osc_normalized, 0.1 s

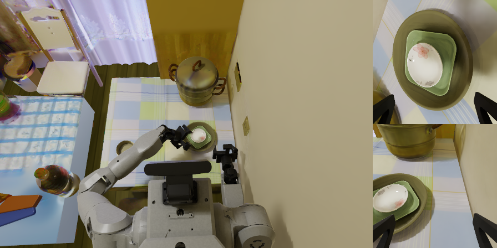R 435 -240 160, 92 0 -38, 0 -100 0, 89. L 520 -34 117, 17 -57 -80, -55 62 -56, 89. Camera -21 -21 1377, 45 -1 -89, -5 -100 -1

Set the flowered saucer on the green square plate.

[0.000, 0.000, 0.000, 0.000, 0.000, 0.000, -0.98, 0.004, -0.002, -0.004, 0.000, 0.000, 0.000, -1.00]
